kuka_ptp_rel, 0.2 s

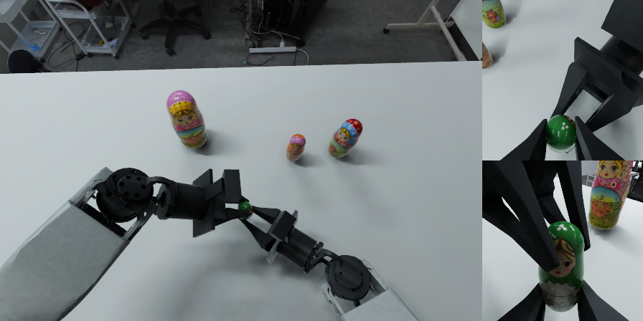R joints 25 -19 19 104 -2 8 30, 372 -6 65, 58 80 -16, 81 -58 2, 26. L joints -4 31 -29 -112 -6 25 57, 373 -1 110, 6 -79 -61, -100 -8 1, 23. Camera 254 -10 559, 44 3 -90, -1 -100 -3

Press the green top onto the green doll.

R: PTP_REL {A1 0.03, A2 -0.06, A3 0.05, A4 0.05, A5 0.04, A6 -0.19, A7 -0.11}
R: GRIP(18.0)
L: PTP_REL {A1 -0.09, A2 0.00, A3 0.17, A4 -0.58, A5 -0.04, A6 -0.13, A7 -0.22}
L: GRIP(12.7)
